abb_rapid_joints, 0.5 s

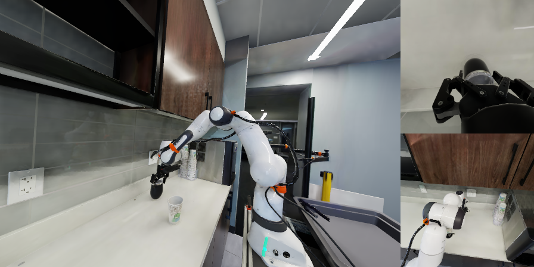R joints -20 34 14 -107 -14 149 9, 672 -78 94, 16 -1 -99, 12 99 1, 88. Camera 106 576 505, 38 -92 -1, -92 -38 8
MoveAbsJ [-20.4,33.5,14.0,-107.3,-14.4,148.9,8.8], vmax, fine, tool0;
g_MoveTo 88.0;

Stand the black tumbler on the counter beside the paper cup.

MoveAbsJ [-19.0,36.5,13.0,-103.5,-15.4,148.6,9.7], vmax, fine, tool0;
g_MoveTo 87.4;
